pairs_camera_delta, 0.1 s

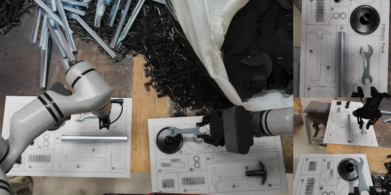R 146 86 952, -58 15 80, -5 -99 14, 26. L -109 52 997, 0 24 97, -1 -97 24, 21. Camera 1034, 0 -24 -97

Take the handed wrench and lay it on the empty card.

R: position x=+23 y=+1 z=+0 rotation rx=+1.0 ry=+0.3 rz=-0.2 grip=-26 | L: position x=-15 y=-4 z=+8 rotation rx=+0.1 ry=+0.1 rz=-0.5 grip=-1
